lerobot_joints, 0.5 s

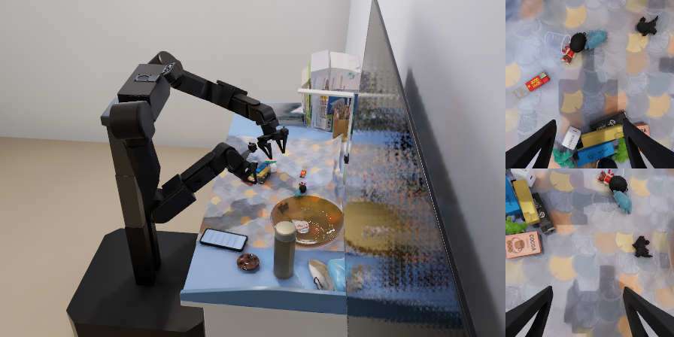R joints -8 -2 27 -113 -1 15 88, 367 -6 109, 49 25 -84, 64 -75 15, 74. L joints 42 -40 -53 99 56 2 -69, 465 151 128, 33 -32 -89, -69 -72 1, 68. Camera 534 -1550 1217, -8 82 -56, 100 10 0
{"right_j1.pos": -8.2, "right_j2.pos": -1.8, "right_j3.pos": 26.9, "right_j4.pos": -112.6, "right_j5.pos": -1.1, "right_j6.pos": 15.3, "right_j7.pos": 87.5, "right_grip.pos": 74, "left_j1.pos": 42.2, "left_j2.pos": -39.7, "left_j3.pos": -53.5, "left_j4.pos": 99.4, "left_j5.pos": 56.0, "left_j6.pos": 2.5, "left_j7.pos": -68.9, "left_grip.pos": 68}

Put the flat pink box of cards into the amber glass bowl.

{"right_j1.pos": -31.9, "right_j2.pos": 10.4, "right_j3.pos": 64.3, "right_j4.pos": -107.9, "right_j5.pos": -21.8, "right_j6.pos": -20.6, "right_j7.pos": 89.4, "right_grip.pos": 75, "left_j1.pos": 38.5, "left_j2.pos": -50.0, "left_j3.pos": -50.7, "left_j4.pos": 102.6, "left_j5.pos": 60.2, "left_j6.pos": -1.6, "left_j7.pos": -66.7, "left_grip.pos": 69}
